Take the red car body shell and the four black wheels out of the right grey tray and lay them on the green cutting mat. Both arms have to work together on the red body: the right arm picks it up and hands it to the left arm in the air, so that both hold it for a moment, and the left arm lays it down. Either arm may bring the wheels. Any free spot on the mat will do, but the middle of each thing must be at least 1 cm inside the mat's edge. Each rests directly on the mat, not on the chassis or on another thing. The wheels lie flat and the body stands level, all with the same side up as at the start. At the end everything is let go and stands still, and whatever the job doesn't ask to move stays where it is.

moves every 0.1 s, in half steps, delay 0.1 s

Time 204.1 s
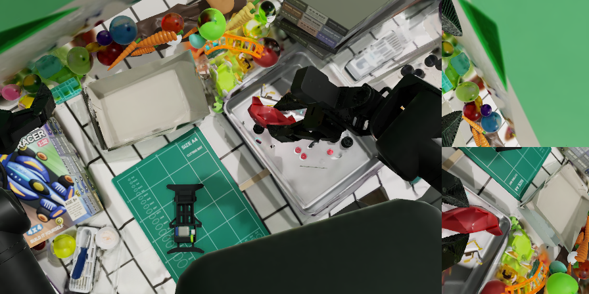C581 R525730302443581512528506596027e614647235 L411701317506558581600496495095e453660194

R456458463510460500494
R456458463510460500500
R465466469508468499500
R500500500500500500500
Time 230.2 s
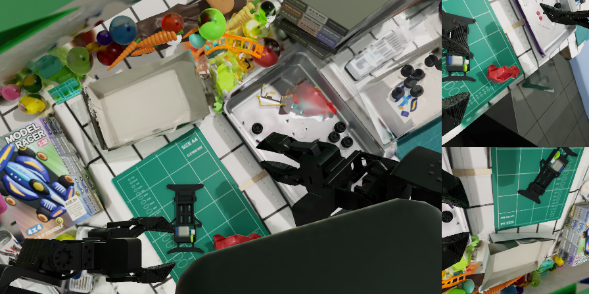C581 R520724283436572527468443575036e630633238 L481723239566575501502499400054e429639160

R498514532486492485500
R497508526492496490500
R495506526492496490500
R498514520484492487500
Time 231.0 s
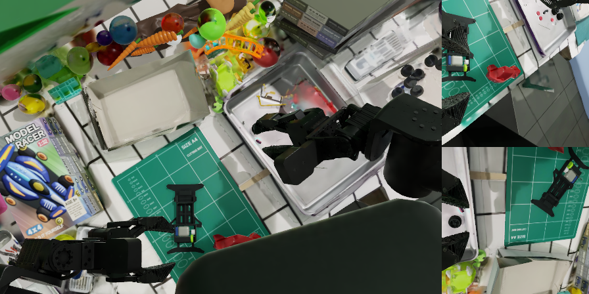C581 R521731291448585506452465580036e622638248 L481723239566575501502499400054e429639160

R495516526484492487500
R492510523489494492500
R494510521491496492500
R497514514490494490500
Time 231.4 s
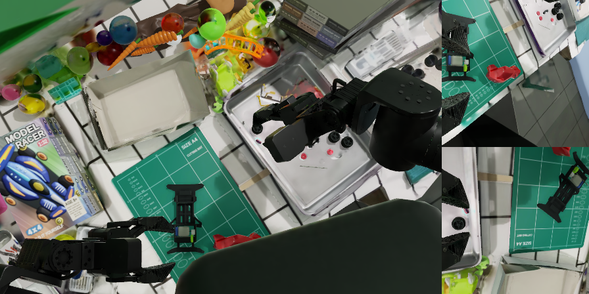C581 R521734295456590496446477581035e616640254 L481723239566575501502499400054e429639160

R495514515491494492500
R493512515493496493500
R496512511493496493500
R496510509493496495500
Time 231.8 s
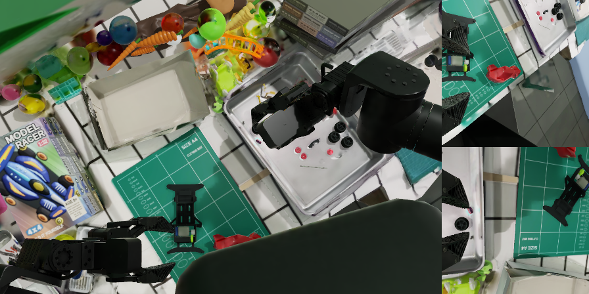C581 R521737297461592489443485581035e611642258 L481723239566575501502499400054e429639160

R497508508495496495500
R497508506495496495500
R497508506494496497500
R497508506
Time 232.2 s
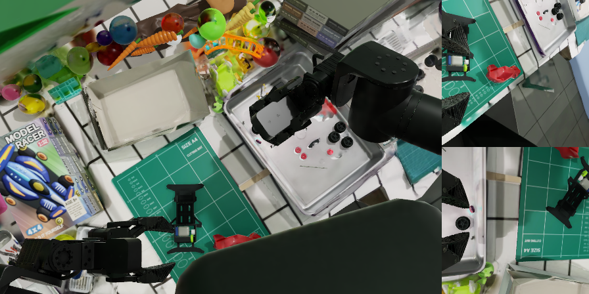C581 R521739299464592485441490580036e608642261 L481723239566575501502499400054e429639160

R497508506496498497500
R498508502495498495500
R497506506497498495500
R497506504496498497500
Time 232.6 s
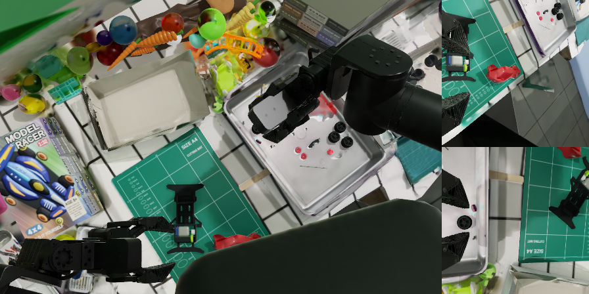C581 R521740300467593482440494580036e605643263 L481723239566575501502499400054e429639160

R499508504496496497500
R499508504496496497500
R497508504497498495500
R497508504495498495500
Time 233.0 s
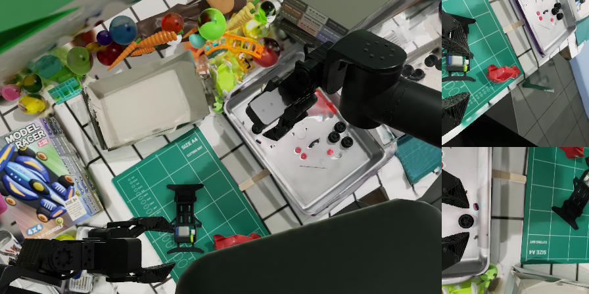C581 R521742301469593480439497579036e602643265 L481723239566575501502499400054e429639160

R497508504494498497500
R497504506
hold
hold
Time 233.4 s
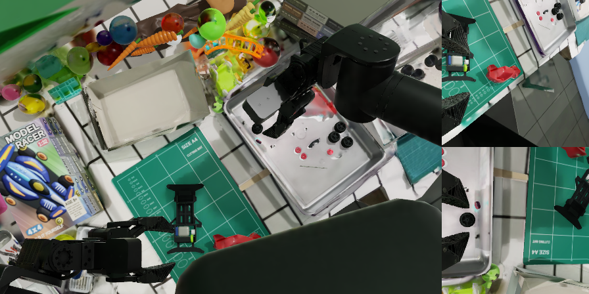C581 R521743302470593478439499579036e600643266 L481723239566575501502499400054e429639160

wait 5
R500504498
R500508498
R500510500
R500510500
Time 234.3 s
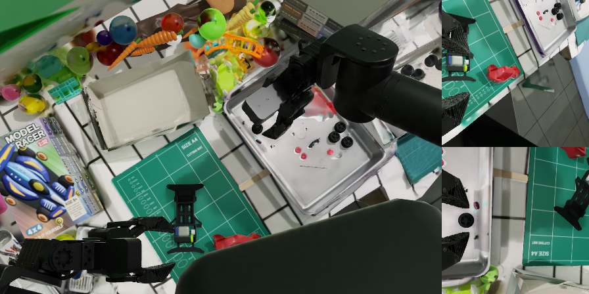C581 R521744301471593477438500578036e599644266 L481723239566575501502499400054e429639160

R500510502
R500510502
R500510502
R498510502
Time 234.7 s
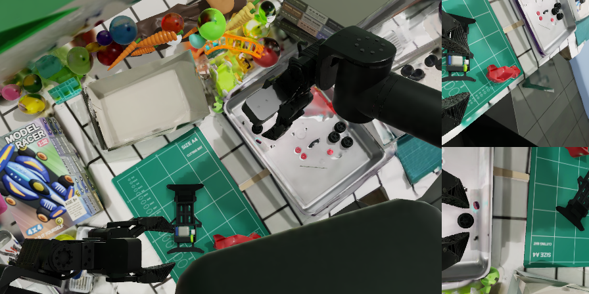C581 R521746301471593477438500579036e598644266 L481723239566575501502499400054e429639160

R498510502
R500508500
R500510500
R500510500
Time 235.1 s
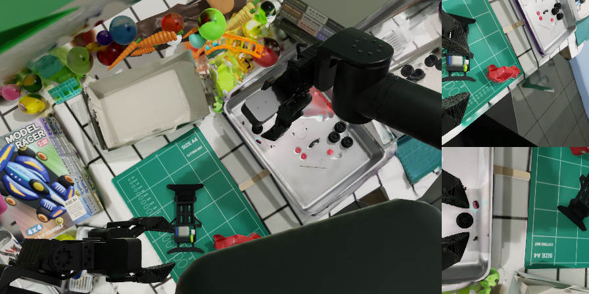C581 R521748301470593477438500579036e597644266 L481723239566575501502499400054e429639160

R500508500
R500504502
hold
hold
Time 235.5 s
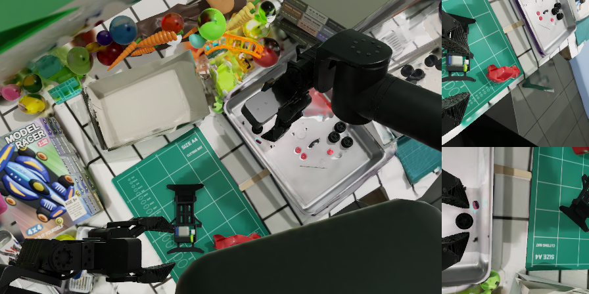C581 R521749301471593477438500579036e596645266 L481723239566575501502499400054e429639160

hold
R500500502500498498474
R500500502500498498474
R500500500500500500480
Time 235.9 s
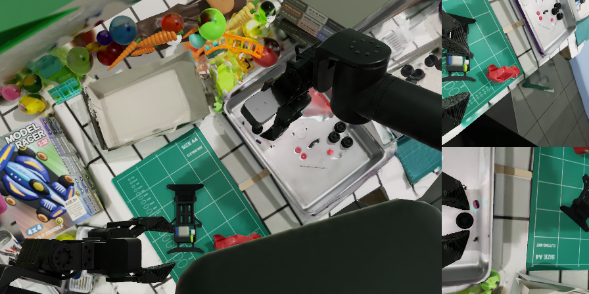C581 R520749301471593477438500578023e596645266 L481723239566575501502499400054e429639160

R502500500500500500488
R502500500500500500488
R502500500500500500488
R496480497
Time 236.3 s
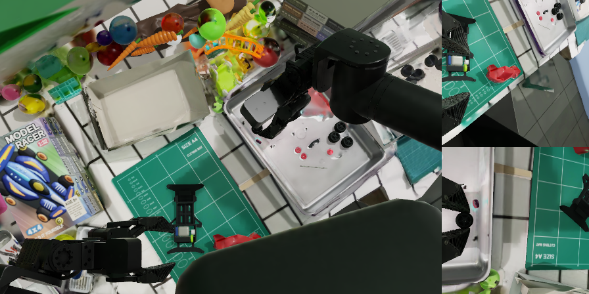C581 R520749301471593477438500578023e597644266 L481723239566575501502499400054e429639160

R491460494500504500490
R464448485500510500490
R446448474500514500490
R442458471500510502490
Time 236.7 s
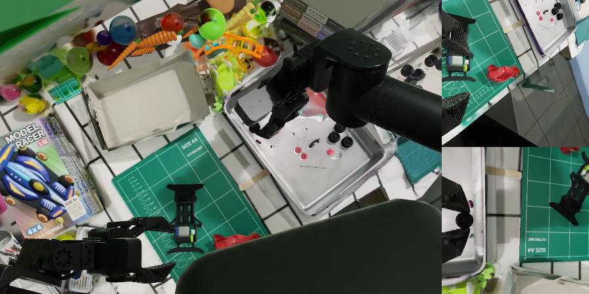C581 R515740299471593479443501582023e598645265 L481723239566575501502499400054e429639160

R454470475499508504490
R476486489
R489494494
hold
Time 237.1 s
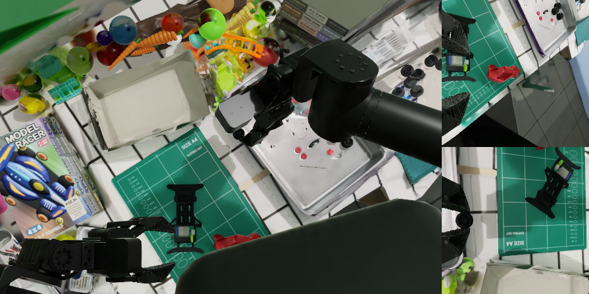C581 R510736296469593480446500584023e597646263 L481723239566575501502499400054e429639160

hold
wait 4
R483506495500504502490e489502502
R439524479497512504490e464510506
R400544455497520506490e433516508
